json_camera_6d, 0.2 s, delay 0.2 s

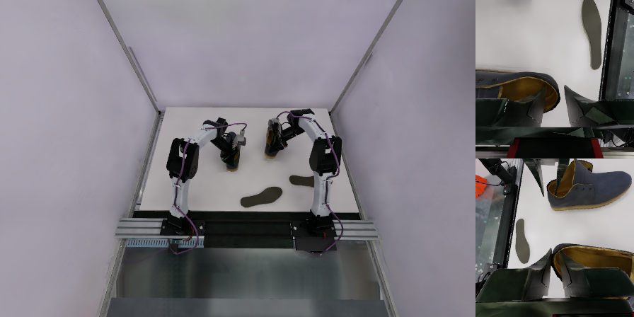R 171 -50 978, -85 44 29, -6 -64 76, 15. L -22 17 998, 67 58 46, 1 62 -79, 38. Camera 946, 0 -50 -87
{"right": {"position": [0.171, -0.050, 0.978], "rotation": [-0.522, -0.632, -0.573, -0.063, -0.641, 0.765], "gripper": 0.015}, "left": {"position": [-0.022, 0.017, 0.998], "rotation": [0.742, -0.535, -0.405, 0.015, 0.616, -0.788], "gripper": 0.038}}

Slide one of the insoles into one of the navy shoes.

{"right": {"position": [0.142, -0.030, 0.976], "rotation": [-0.564, -0.584, -0.584, -0.127, -0.638, 0.760], "gripper": 0.000}, "left": {"position": [-0.019, 0.013, 0.941], "rotation": [0.729, -0.479, -0.490, 0.046, 0.748, -0.663], "gripper": 0.039}}
